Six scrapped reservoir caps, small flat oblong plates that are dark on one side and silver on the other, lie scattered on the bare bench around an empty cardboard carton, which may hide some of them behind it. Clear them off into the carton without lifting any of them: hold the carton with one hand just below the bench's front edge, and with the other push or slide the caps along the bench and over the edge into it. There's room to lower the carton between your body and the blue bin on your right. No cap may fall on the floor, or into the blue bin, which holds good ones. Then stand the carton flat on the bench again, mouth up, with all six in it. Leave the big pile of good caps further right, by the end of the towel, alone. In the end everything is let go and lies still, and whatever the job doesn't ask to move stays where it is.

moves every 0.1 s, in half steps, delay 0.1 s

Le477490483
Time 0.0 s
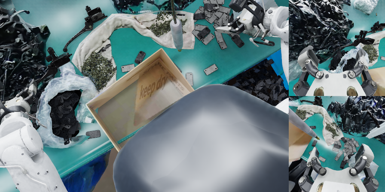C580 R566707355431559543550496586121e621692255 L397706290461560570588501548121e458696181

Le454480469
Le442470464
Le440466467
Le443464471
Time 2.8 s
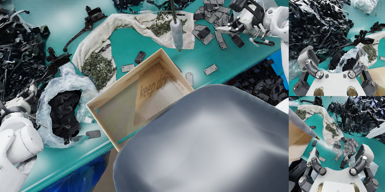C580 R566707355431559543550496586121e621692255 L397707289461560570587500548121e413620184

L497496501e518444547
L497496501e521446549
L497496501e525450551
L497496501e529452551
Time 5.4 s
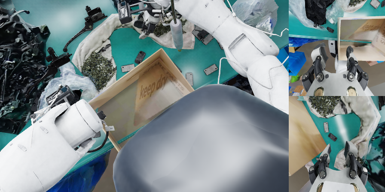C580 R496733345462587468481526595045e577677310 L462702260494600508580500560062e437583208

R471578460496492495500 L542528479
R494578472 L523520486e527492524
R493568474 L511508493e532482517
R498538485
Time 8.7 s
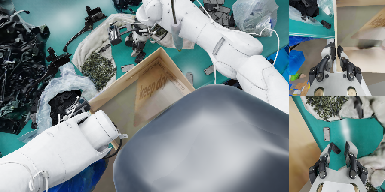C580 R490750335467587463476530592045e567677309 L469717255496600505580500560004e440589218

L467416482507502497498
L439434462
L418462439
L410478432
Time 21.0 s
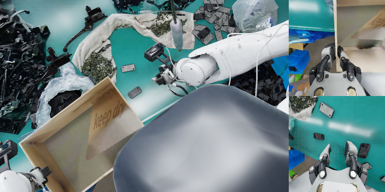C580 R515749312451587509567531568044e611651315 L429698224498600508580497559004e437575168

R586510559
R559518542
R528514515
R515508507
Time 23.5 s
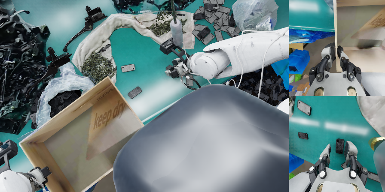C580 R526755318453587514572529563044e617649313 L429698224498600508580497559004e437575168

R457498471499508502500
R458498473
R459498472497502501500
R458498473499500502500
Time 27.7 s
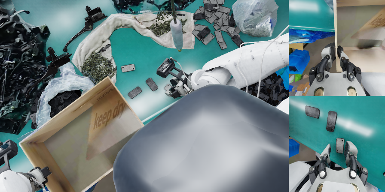C580 R525754298451587503557529577044e616650313 L429698224498600508580497559004e437575168

R469500459499510502500
R468500461499518502500
R468500461497522501500
R468500464497526501500
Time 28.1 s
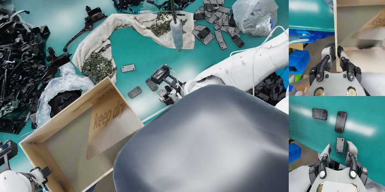C580 R519755292451587508564529571044e611655314 L429698224498600508580497559004e437575168

R492480486497516501500
R518462504
R564470549502504501500
R594488568502506501500
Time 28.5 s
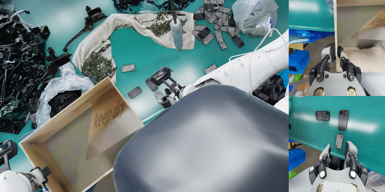C580 R520750291452587511570530565044e613655312 L429698224498600508580497559004e437575168

R618502579502510497500
R616498582501510498500
R618500583501510498500
R620500587502510497500
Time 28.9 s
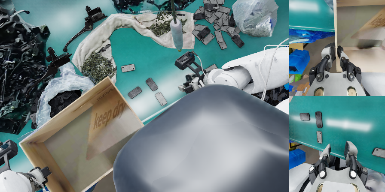C580 R541749305452587513572531562044e631643302 L429698224498600508580497559004e437575168

R620500584502510497500
R617498585503510499500
R592506567503508499500
R567516551502506497500
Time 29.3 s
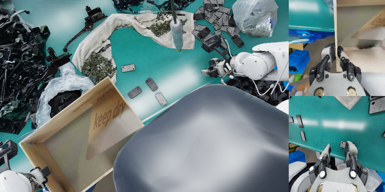C580 R563750320453587516576531558044e641635291 L429698224498600508580497559004e437575168

R530512524
R512504507
hold
hold
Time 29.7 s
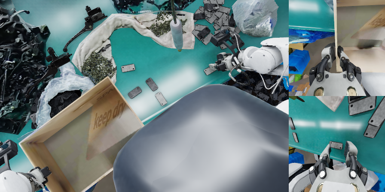C580 R569751325454587517577529557044e641634290 L429698224498600508580497559004e437575168

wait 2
R501514498
R502528497
R497522493
R489508491
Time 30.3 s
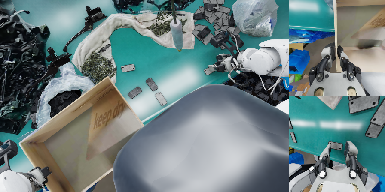C580 R569754324454587517577529557044e640635292 L429698224498600508580497559004e437575168

R474500486
R463500479
R456500472
R453500470499502502500
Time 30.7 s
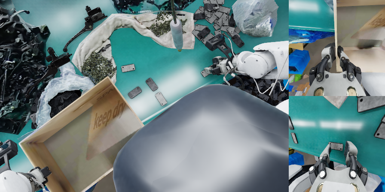C580 R565755321455587518577529557044e639636294 L429698224498600508580497559004e437575168

R449500468
R449500468
R449500468499496502500
R449500468
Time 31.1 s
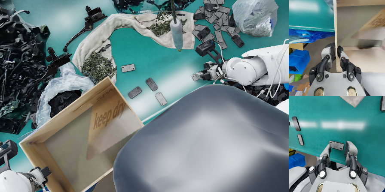C580 R557755317455587518578529556044e636639297 L429698224498600508580497559004e437575168

R449500468500496500500
R450500467500494500500
R450498467499492502500
R451500469499490502500
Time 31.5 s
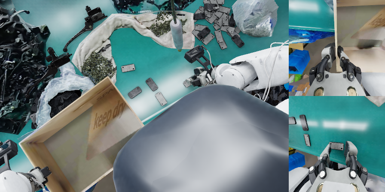C580 R546754310454587517576529558044e631643302 L429698224498600508580497559004e437575168

R451500469499484502500
R449500468500480500500
R457500471500476500500
R461498471499470502500
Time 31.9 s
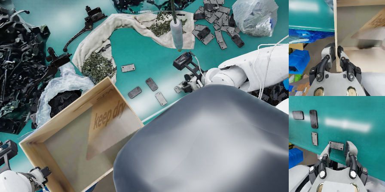C580 R537755303452587511569529567044e626646306 L429698224498600508580497559004e437575168

R486474496501484498516
R505450515500498496516
R517418529499508478510 L512500507
R523400538499514464500 L523502517
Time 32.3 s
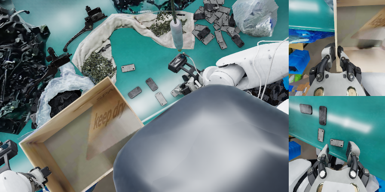C580 R537749302457590505564527572058e627644306 L429698224498600508580497560004e437575169

R510376541500516467500 L529502521
R510370541500514467500 L529504521
R503366537500510477500 L529504521
R493364533504506486500 L532504520
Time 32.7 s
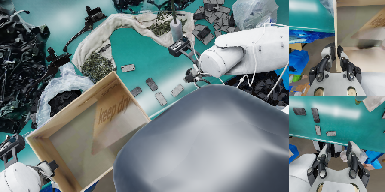C580 R543727308485599504577509564059e628639306 L434698229498600508580497560004e436576172

R493364526503504492500 L532504520
R490362524504502498500 L531504522
R488364523506502499500 L529504521
R487364520505502496500 L529504521
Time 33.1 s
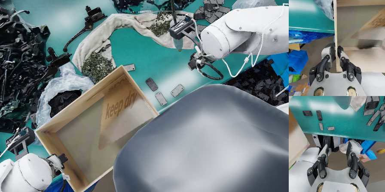C580 R543701311493600504579504561059e627634307 L440699233498600508580497560004e435576177

R464388501 L529504521
R452394479503504495500e434292496 L529504521
R429424463508504495500e403258477 L529504521
R425456453509508494500e380266462 L528504522
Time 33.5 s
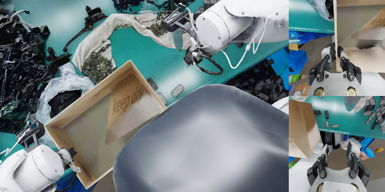C580 R537686309493600501577505563059e621622311 L445700237498600508580497560004e435576182

R420480447511512493500e363302459 L528504522
R412496440510512495500e352348462 L528502522
R418506442509508496500e361396470 L525502520
R429510448507502497500e382436478 L523502519
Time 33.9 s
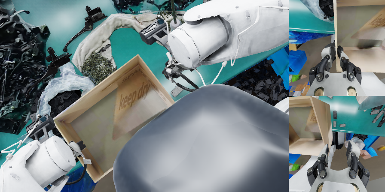C580 R521681296494600503580503560059e600591307 L451700242498600508580497560004e435577188

R463508472 L513502510
R490502494 L505502503
hold
hold
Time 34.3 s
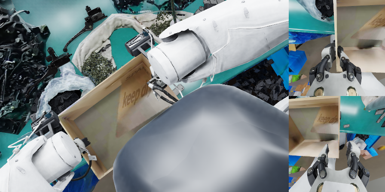C580 R514682291495600505580501560059e587584305 L453700243498600508580497559004e435578191

hold
R499518502
R498536503
R503554499e463492496
R503562499e453486489
R508556505
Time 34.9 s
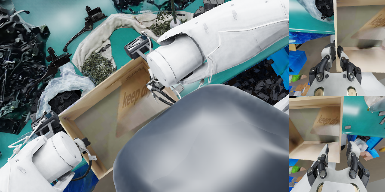C580 R513690292494600505580502560059e583584305 L453700243498600508580497559004e435578191

R506548501
R504528498499498497460e474494493
R504512498499498497460e482486487
R502500504503500499460
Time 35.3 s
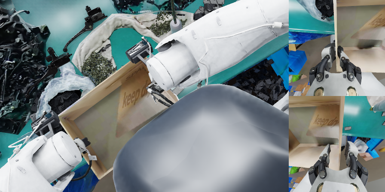C580 R514697292495600505579501561038e577584305 L453700243498600508580497559004e435578191

R501500503500502500472
R499500502500500500484
R497498498
R497498498
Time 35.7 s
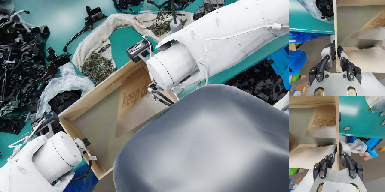C580 R515698293496600506580500560004e576583304 L453701243498600507580497560004e435578191

R497498498
R497500498
R497500498
R497500498
R497498498
R497498498
R497500498
R497500498
R497500498
R497500498 L500500500500500500540
R497500498 L500500500500500500540
L498500499499498502540
L497500498499498502538
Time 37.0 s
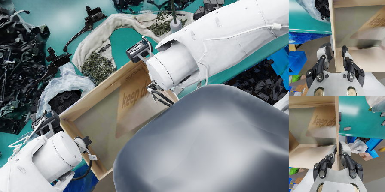C580 R514698292495600506579500561004e576583304 L454700244498600508580497559038e435578191

L499500497500500500526
L499502497498500499513
hold
hold
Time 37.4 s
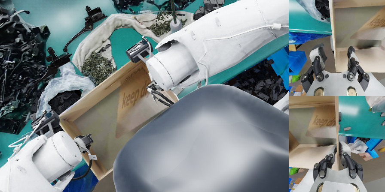C580 R514698292495600506579500561004e576583304 L454700244498600508580497559069e435578191

L500500496
L500500496
L498474496
L497446498
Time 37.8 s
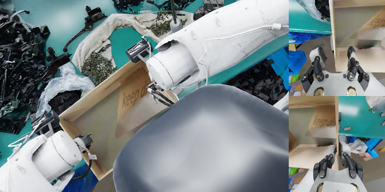C580 R514698292495600506579500561004e577583304 L454700244499600507580497559070e436577190

R521502511e508478476 L498418511503504502500
R542506524499502502497e523474474 L502406520504508500500
R576512548503506499497 L517446544507516497500
R596516558500508500497 L531494564510526495500
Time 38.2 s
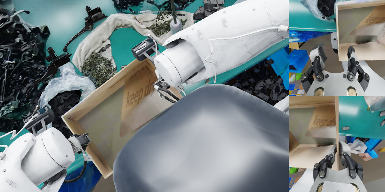C580 R520699295495600506579501561004e580580301 L455685246500600508583496555070e440572184

R609520559497508501497 L542522561506530494500
R613520561497508501497 L545526561504530493500
R614520562499510502497 L543528563504530493500
R613518564499510502497 L543528563504528493500
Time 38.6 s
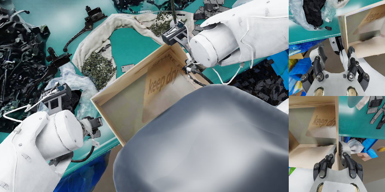C580 R541703308494600505581501559004e598581299 L462688260506599513593489536070e441574194

R616518560497510501497 L545528561505530492500
R616520563499510502497 L546528559505530492500
R621520545499510502497 L548530556504530493500
R627520527498510499497 L552532553507532493500
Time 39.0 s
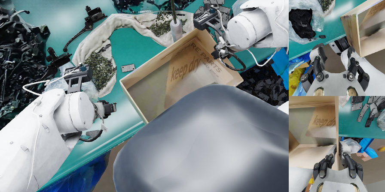C580 R564707319493600504583503556004e609581292 L471693273515598515597483514070e441579207

R624518497497510498497 L556534549507532493500
R618516477498510496497 L557536545505532492500
R606514448497508498497 L562538541505534492500
R596512433495506497497 L562538536505532492500
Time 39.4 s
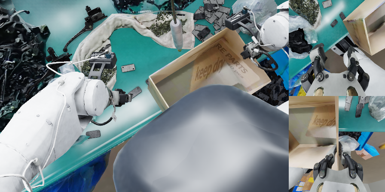C580 R587711318494600503585504553004e612578285 L483700283524596516597477489070e444586219

R593510423495506497497 L565540531507532493500
R591510422495506497497 L566540527507534493500
R589514421493508496497e480488497 L569540522505534492500
R588518423493508496497e478496517 L568540519505534492500
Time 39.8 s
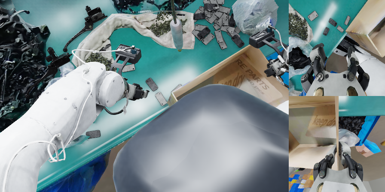C580 R605713304496600500586504551004e612576281 L496707290533593513590474465070e448594230

R564552439480506487497 L569542517508534491500
R536584457466504479497 L570542516508532491500
R501608479462500481497 L570542516505532492500
R487614487464500482497e535634607 L570542516505532492500
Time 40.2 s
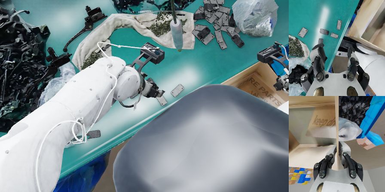C580 R616725293507598484588502548004e613585292 L510715293541591509576471442070e454604238

R484616488467500484497e533644587 L566546515507530493500e523570531
R490614478469500485497 L563550513506526494500e521578527
R495596478474502489497 L561558512503520495500
R493578484482502491497 L557562510501516494500
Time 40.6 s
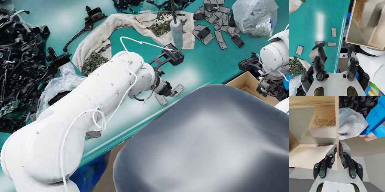C580 R615747291519591462588502548004e621612307 L523725297547588504561471426070e459617244

R491546499490502496497 L546570505500510496500
R486522508 L537574502e519586507
R492508509 L533578500e513590501
L538576500
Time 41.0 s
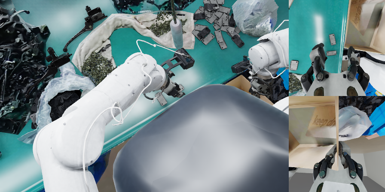C580 R613755291521588457588502547004e627626307 L530737298548588502555472421070e465630248

R503500495 L532566499
R502500497 L525558497
R502500497 L513532499e505544492
L504512498e493524493
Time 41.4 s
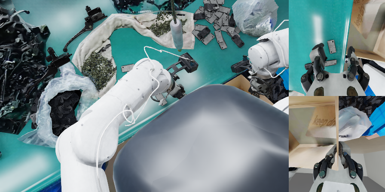C580 R613755291521588457588502547004e627627306 L537750298549587501555471422070e471644247

hold
hold
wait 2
L499506502500502500500
L502512501
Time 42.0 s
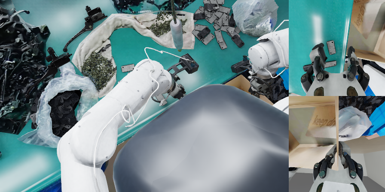C580 R613755291521588457588502547004e627627306 L537751298549587501555470422070e470646246

L502516501
L504516498e499532490
L503514499e493534489
L507508500
